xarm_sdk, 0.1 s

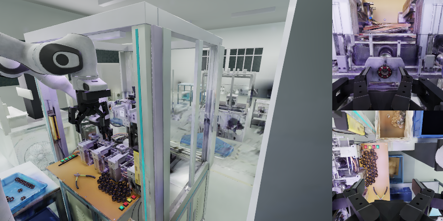R 327 -256 652, -1 2 -100, -100 5 1, 85. L 625 94 383, 4 0 -100, 0 100 0, 48. Camera 7 -815 897, 80 52 -29, 55 -84 0
right.set_servo_cartesian([326.8, -256.0, 651.5, 179.4, 1.2, -92.6])
right.set_gripper_position(850)
left.set_servo_cartesian([624.9, 93.9, 382.7, 179.8, 2.0, 179.8])
left.set_gripper_position(479)

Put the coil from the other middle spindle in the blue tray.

left.set_servo_cartesian([625.1, 93.7, 382.7, 179.8, 2.1, 179.8])
